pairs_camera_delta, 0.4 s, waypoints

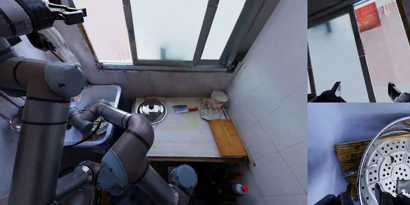R -490 207 907, 0 51 86, -11 -85 51, 46. L -273 -324 391, 29 -68 67, -92 -38 2, 88. Camera 945, -1 -63 -77

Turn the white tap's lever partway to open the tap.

R: position x=-12 y=-97 z=-64 rotation rx=+0.9 ry=+0.0 rz=+19.1 grip=-40
